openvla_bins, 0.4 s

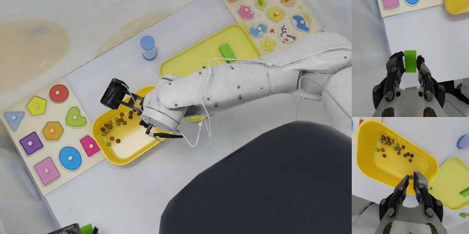R -77 -14 948, -27 5 96, 44 -88 17, 11. L -224 305 909, -23 -40 89, 93 -36 7, 30. Camera 1025, 0 -19 -98

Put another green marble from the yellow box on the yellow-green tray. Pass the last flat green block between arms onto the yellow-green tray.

132 126 125 128 128 128 12 128 128 128 128 128 128 38
